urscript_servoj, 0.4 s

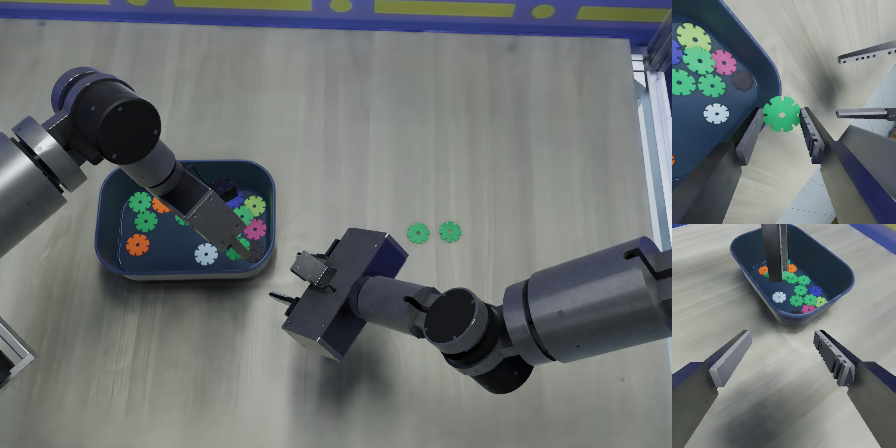R joints -41 98 140 65 -9 -29 -86, 376 50 119, 36 60 -72, 86 -51 1, 54. L joints -127 -102 133 -56 -43 82 0, 417 126 121, -19 -42 -89, -61 -66 44, 31. Camera 79 -16 1042, 37 1 -93, 3 -100 0
servoj([-0.7102, 1.7066, 2.4494, 1.1273, -0.1550, -0.5146, -1.4933]) # right
rq_move(80) # right
servoj([-2.2100, -1.7749, 2.3237, -0.9740, -0.7502, 1.4388, 0.0058]) # left
rq_move(153) # left

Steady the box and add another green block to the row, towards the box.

servoj([-0.7192, 1.6202, 2.4598, 1.2241, -0.2482, -0.5477, -1.4725]) # right
rq_move(78) # right
servoj([-2.1146, -1.8305, 2.4034, -1.0532, -0.7914, 1.3139, -0.3097]) # left
rq_move(171) # left
